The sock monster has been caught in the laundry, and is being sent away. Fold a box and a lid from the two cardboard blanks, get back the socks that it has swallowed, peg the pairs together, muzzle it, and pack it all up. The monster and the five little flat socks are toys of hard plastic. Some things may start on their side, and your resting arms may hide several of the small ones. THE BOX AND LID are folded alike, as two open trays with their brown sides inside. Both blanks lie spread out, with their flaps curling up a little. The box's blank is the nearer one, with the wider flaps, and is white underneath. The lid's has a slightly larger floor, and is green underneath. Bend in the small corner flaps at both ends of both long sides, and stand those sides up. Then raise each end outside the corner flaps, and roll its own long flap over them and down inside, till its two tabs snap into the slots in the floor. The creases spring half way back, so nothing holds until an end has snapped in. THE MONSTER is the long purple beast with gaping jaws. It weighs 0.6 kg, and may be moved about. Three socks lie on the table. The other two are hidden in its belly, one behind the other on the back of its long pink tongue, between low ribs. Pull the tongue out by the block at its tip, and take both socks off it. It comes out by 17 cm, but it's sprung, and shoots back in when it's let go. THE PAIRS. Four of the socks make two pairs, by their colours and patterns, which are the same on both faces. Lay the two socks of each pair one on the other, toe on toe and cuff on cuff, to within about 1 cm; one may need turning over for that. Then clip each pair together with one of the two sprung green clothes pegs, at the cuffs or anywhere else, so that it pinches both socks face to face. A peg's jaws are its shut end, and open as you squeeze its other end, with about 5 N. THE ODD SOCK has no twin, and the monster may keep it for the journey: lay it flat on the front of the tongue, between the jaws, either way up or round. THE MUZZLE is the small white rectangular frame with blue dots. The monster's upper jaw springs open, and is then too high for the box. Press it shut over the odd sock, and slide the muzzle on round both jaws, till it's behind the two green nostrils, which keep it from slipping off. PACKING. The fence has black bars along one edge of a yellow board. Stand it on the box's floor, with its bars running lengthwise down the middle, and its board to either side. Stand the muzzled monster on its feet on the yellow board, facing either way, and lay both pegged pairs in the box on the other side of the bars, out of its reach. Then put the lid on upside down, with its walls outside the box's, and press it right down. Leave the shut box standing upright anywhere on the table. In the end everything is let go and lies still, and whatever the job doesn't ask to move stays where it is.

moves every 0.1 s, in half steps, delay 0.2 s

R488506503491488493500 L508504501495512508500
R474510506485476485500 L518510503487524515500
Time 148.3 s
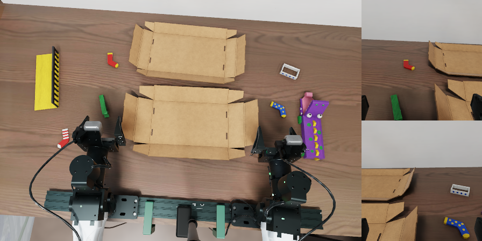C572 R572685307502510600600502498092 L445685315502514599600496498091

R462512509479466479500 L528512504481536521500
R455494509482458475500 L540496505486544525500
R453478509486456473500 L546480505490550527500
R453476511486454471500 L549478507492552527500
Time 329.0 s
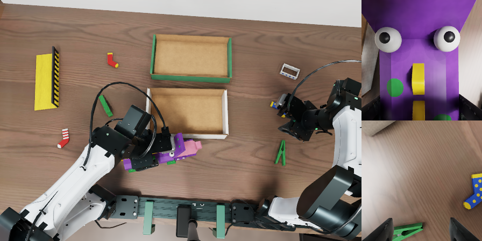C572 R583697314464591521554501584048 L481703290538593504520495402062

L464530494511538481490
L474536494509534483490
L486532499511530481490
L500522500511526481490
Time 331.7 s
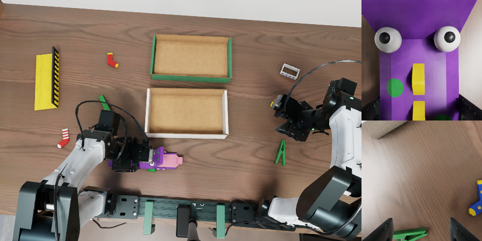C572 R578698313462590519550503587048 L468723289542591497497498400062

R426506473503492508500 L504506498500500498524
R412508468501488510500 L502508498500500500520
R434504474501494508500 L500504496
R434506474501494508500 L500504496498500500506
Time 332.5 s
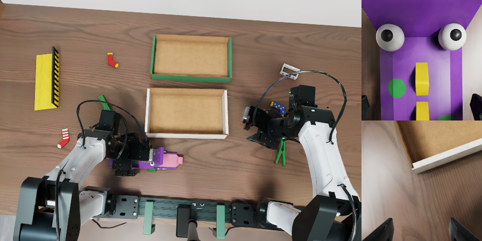C572 R555700306455588515534502594048 L467724290542591497497498400091

R430510469499494508500 L502488498
R415510464497490508500 L502482500
R438508470497496508500 L502482504
R440510470495498508500 L503474512508500497500
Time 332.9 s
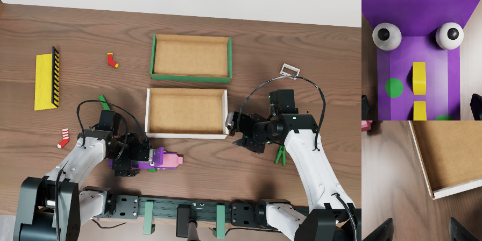C572 R544701303451586513527501596048 L467724289541591496497497400091

R434510468497496508500 L503468512508500497500
R419512461497492508500 L503462512508500497500
R442510468494496506500 L505468512508500497500
R444510468494498506500 L505458512506500498500
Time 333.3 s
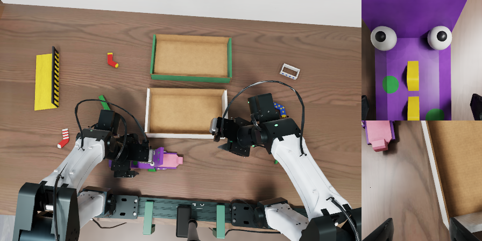C572 R532701300447584510520500598048 L467721288541591495497496400091

R438512468496496506500 L503448510
R425514463496492506500 L503436514508500497500
R450514469494498502500 L505450516510500497500
R450520471492498501500 L489452515510500497470
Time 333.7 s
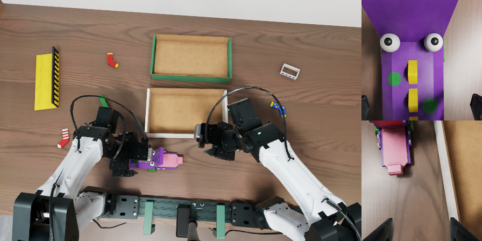C572 R520702297443582508512500599048 L467716288541591494497495400091

R444526472494496500500 L475450510506500498470
R436528468494494500500 L467444512508502497485
R456526473494498498500 L475454516512506497500
R479536481492502497500 L471464514514508497471
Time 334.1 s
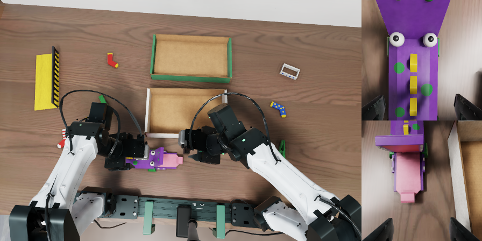C572 R508702293439579504505499600048 L465709288541591494500493400062

R493540488494504494500 L467470510512506497471
R499546488496504494500 L465472510510506499486
R501542488496504494500 L471474510510508499500
R503538490496504494500 L474480508508510499500
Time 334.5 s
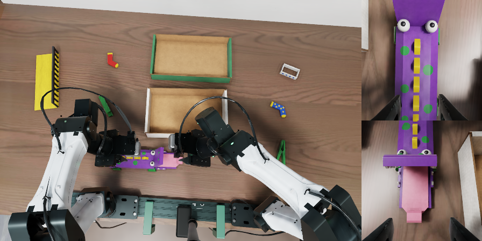C572 R502704291438578502503500600048 L459704289542591495501495400033

R505534490496504494500 L480484507508508499500
R505532490498502494500 L482486507508508499500
R505532490498502494500 L482484505506506500500
R505532490498502494500 L482484505506504500500
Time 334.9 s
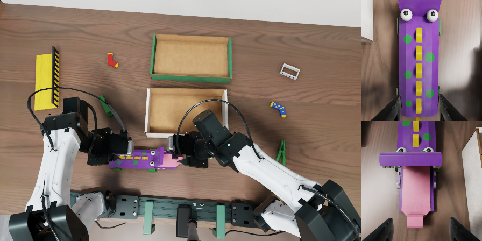C572 R501707291438578501503501600048 L455702290542591496499496400033

R507532489498502494500 L484484505506504500500
R507526489498504494500 L490488505506504500500
R509522491498504494500 L494490504506504500500
R509520491498504494500 L498492504
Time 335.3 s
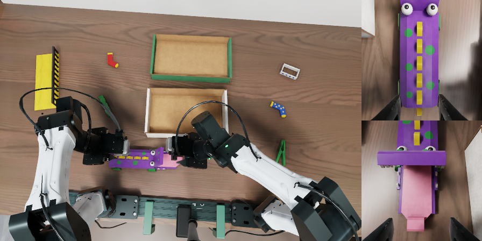C572 R500709290438578501502500600048 L453700290542591497499497400033

R510518493498504494500 L498492504
R510518493498504496500 L498492504
R510518493498502496500 L498492504
R509518491498502496500 L498492504
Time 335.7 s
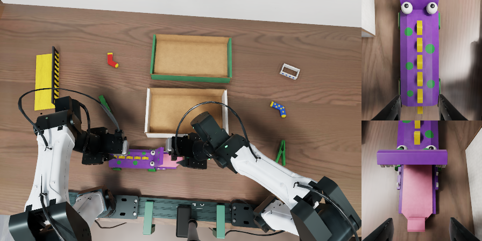C572 R500710290438578501502500600048 L452700290542591497498497400033

R509518491498502494500 L498492504
R509518491498502494500 L500492502
R509518491498502496500 L500494500
R509518491498502496500
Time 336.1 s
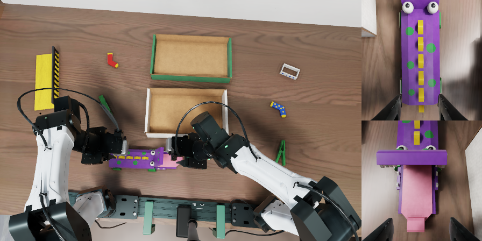C572 R500710290438578501502500600048 L452700291542591497497498400033

R509518491498502494500
R509518491498502494500
R510518493498502496500 L502496502
R510518493498502496500 L502496502
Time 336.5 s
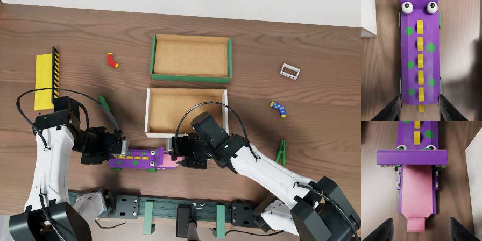C572 R500710290438578501502500600048 L452700291542591497497498400033

R509518491498502496500
R509518491498502496500
R509518491498502496500
R510518493498502496500
R510516493498502496500
R508514493
R506512496
R506512496
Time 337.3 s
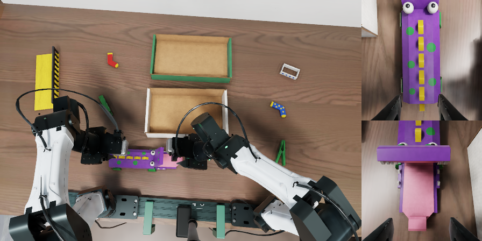C572 R501711290438579501502501600048 L452699291542591498497499400033

R506512496
R506510496
R504528494
R503542492
R505542490496504494500
R507540487496504494500
R506534494498504496500
R508536493498502494500
